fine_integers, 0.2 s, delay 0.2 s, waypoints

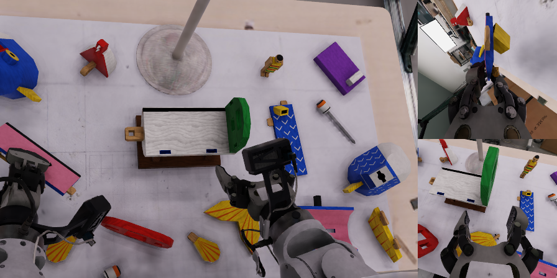R 322 -89 86, 80 21 -56, 27 -96 3, 89. L 331 259 78, 85 -4 -52, -47 38 -80, 7. Camera 147 199 852, 26 -28 -92, -8 -96 27
32208,-8941,8596,-26553,-3898,-14268,8923,33054,25888,7827,-12093,18536,-7247,736

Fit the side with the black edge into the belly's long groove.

32097,-8958,8526,-26544,-3898,-14271,9026,33996,24512,10021,-10203,19379,-7536,0
